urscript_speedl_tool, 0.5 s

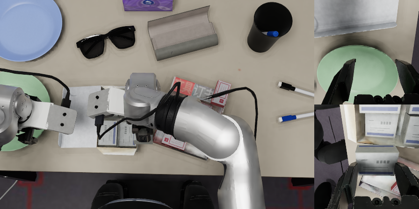R -26 814 153, 1 98 -19, 1 19 98, 48. L -251 826 160, 0 100 -3, -16 -3 -99, 57. Camera 905, 0 97 24, 100 0 0

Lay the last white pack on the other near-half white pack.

speedl(in_tool([0.041, 0.001, 0.001, 0.00, 0.00, 0.00]), a=5) # right
rq_move(141) # right
speedl(in_tool([-0.029, 0.004, -0.001, 0.02, 0.00, 0.02]), a=5) # left
rq_move(79) # left
